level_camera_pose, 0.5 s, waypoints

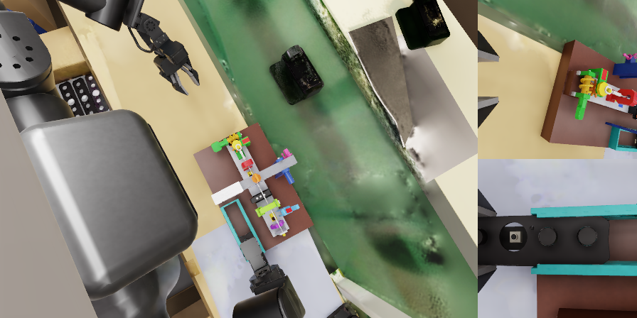R 78 906 -190, 1 100 -2, 89 0 46, 50. L -151 822 375, 43 79 -44, -72 0 -70, 38. Camera 973, 0 98 18, 100 0 0
R520726202501600498589500546050 L462705344543579456428500430038

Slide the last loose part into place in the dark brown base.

R519726203501600498589500546037 L462705344543579456428500431038
